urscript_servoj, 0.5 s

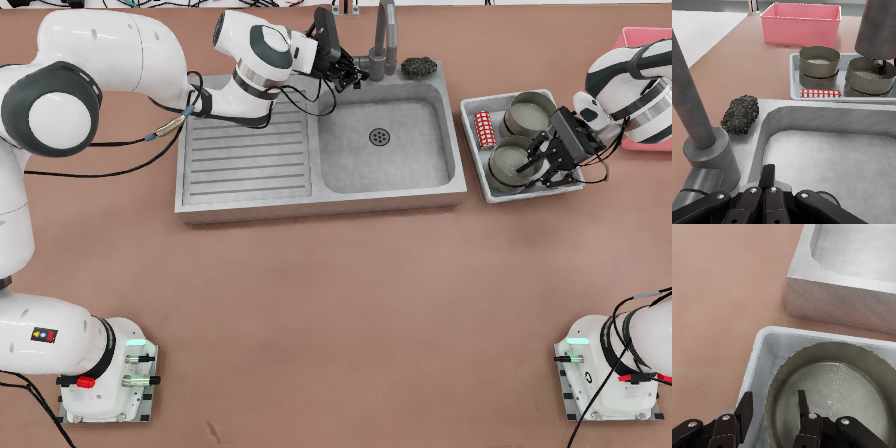R joints 13 12 -13 -143 51 127 -150, 389 -409 79, -19 58 -79, 95 32 1, 42. L joints -9 49 -38 -92 -58 162 107, 612 -27 170, 14 -82 -55, -99 -16 -1, 0. Camera -99 33 1037, 36 1 -93, 0 -100 -1
servoj([0.2233, 0.2142, -0.2221, -2.4968, 0.8817, 2.2204, -2.6133]) # right
rq_move(136) # right
servoj([-0.1516, 0.8479, -0.6587, -1.6069, -1.0064, 2.8248, 1.8589]) # left
rq_move(255) # left

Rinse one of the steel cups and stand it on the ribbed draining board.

servoj([0.2233, 0.2142, -0.2221, -2.4968, 0.8818, 2.2155, -2.6133]) # right
servoj([-0.1433, 0.8199, -0.6532, -1.6537, -1.0160, 2.8324, 1.8594]) # left
rq_move(254) # left
